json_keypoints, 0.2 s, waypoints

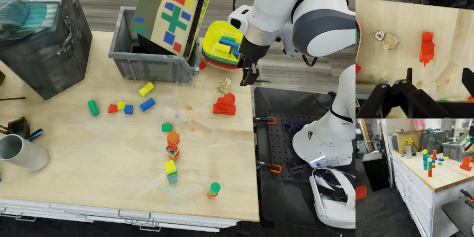R 339 -110 230, 2 0 -100, -7 100 0, 70. Camera 508 364 824, 4 -45 -89, -100 -8 0
{"arm": {"points": [336.9, -109.6, 349.7, 342.3, -154.8, 229.9, 336.0, -64.6, 229.7]}}

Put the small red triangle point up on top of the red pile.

{"arm": {"points": [333.3, -106.9, 356.5, 335.7, -152.3, 236.5, 330.5, -62.0, 236.4]}}
